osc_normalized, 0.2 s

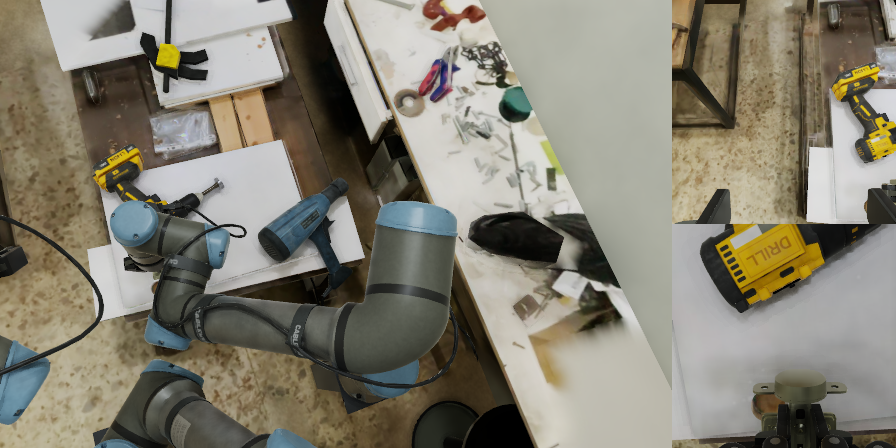R 373 119 113, 0 0 -100, -11 -99 0, 15. L 372 336 439, 49 1 -87, 2 -100 -1, 88. Camera 79 9 1216, 24 -26 -94, -33 -93 18

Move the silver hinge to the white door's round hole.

[-0.057, 0.089, -0.191, 0.003, -0.005, 0.003, 0.99, 0.000, 0.000, 0.000, 0.000, 0.000, 0.000, -1.00]
